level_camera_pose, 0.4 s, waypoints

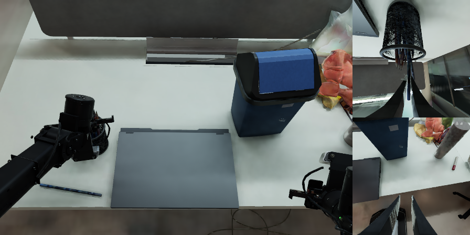R 349 657 266, 13 74 65, 98 -1 -19, 24. L -241 703 488, -18 64 74, -98 -4 -19, 7. Camera 856, 2 82 57, 100 -3 0
R587664317513574565598499481024 L440676372482564574402496481007

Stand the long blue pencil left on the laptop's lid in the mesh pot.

R587664317513574566598499481024 L440676372483564574402496481027
